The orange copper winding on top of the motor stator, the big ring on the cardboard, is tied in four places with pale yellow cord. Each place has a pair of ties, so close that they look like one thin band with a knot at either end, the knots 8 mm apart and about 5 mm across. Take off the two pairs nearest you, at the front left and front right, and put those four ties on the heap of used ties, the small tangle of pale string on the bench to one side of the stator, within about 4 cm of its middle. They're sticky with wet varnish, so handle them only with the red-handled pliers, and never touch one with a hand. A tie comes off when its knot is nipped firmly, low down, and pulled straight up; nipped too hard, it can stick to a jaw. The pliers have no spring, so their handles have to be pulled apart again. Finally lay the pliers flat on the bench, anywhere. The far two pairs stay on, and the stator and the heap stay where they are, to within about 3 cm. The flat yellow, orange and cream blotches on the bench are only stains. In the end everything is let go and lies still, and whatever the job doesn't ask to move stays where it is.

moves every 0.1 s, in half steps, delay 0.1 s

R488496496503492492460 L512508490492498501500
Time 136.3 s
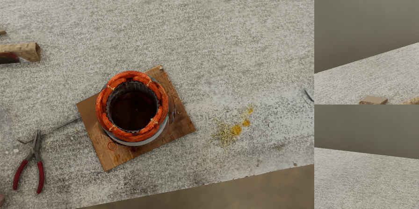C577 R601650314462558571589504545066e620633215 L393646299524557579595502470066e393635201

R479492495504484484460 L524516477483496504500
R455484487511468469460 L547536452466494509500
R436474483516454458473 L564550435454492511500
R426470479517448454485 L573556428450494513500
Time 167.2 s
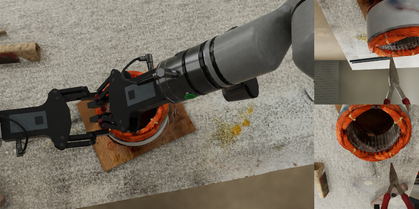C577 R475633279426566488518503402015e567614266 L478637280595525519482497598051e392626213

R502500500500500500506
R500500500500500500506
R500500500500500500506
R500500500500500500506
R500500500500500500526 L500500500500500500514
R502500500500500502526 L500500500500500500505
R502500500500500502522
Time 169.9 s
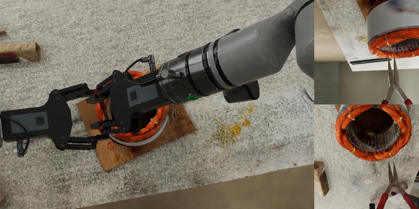C577 R475633279424564488518504402032e568617266 L478638280595526519482497598064e392626213

R508522501497500504509 L506518501
R504518501498502502509 L504514501499500504490
R502512500500502500508 L502508500
R502506502500500500508
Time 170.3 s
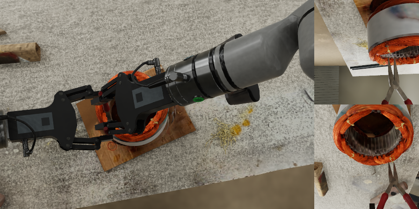C577 R476636279422562487518503402032e570621265 L479641280594529518482497598064e392626213

R502504502500500500508
R502504502500502500508
R502504500500502498509
R500504502500500498509
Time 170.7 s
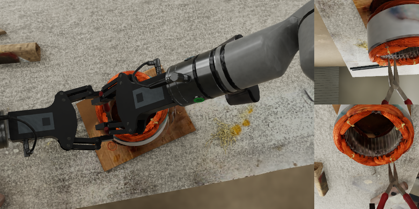C577 R476637279422561488518503402032e570621264 L479641280594529518482497598064e392626213

R500502502500500498508
R502502500500500500508
R502502500500500500508
R500502500500500500508
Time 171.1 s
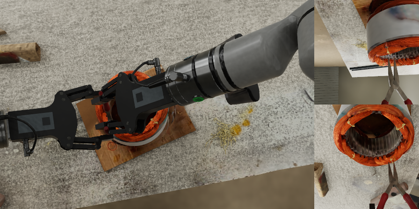C577 R476637279422562487518503402032e570621265 L479641280594529519482497598064e392626213

R500502500500500500508
R500502500500502500509
R502506500500502500508 L502502498
R502508500500500500508 L502504498
R502508500500500500508 L502504500
R500508500500500498508 L500504498
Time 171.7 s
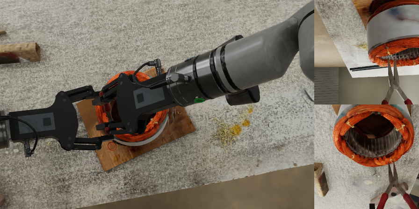C577 R477637279422561488518504402032e570622264 L479642280594529519482497598064e392626213

R500506500500500498508 L500504498
R500506500500500498508
R502506500500500500508
R500506500500502500508
R500504500500502500508
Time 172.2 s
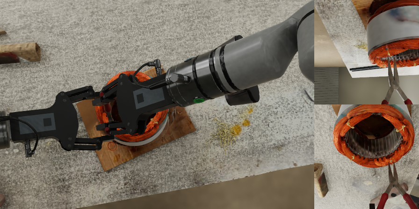C577 R477638279422562488518504402032e570622264 L479642280594529519482497598064e392627213

R500504502500500500508
R500504502500500500508
R502504502498500498508
R502502500498502498508
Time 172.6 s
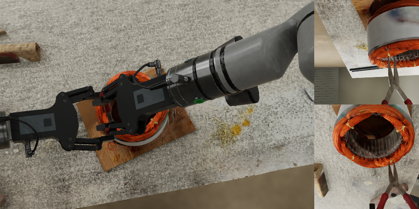C577 R477638279422562487519504402032e570622264 L479643280594529519481497598064e392627213

R502502500500502500509
R500504500500500500508
R500504502500500500508
R500504502500500498508
